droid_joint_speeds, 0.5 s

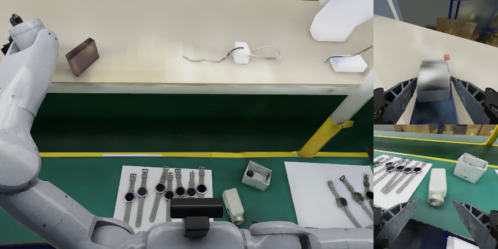R joints -81 3 -17 -136 36 -31 -52, 151 -232 85, 75 18 -64, 24 -97 0, 72. L joints 122 48 -120 -62 -156 32 50, 597 511 567, 64 53 -56, 64 -77 0, 68. Camera -104 54 1165, 56 -6 -83, -3 -100 5

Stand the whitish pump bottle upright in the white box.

[0.00, 0.00, 0.00, 0.00, 0.00, 0.00, 0.00, 0.12, 0.00, 0.00, 0.00, 0.00, 0.00, -0.01, 0.00, 0.00]
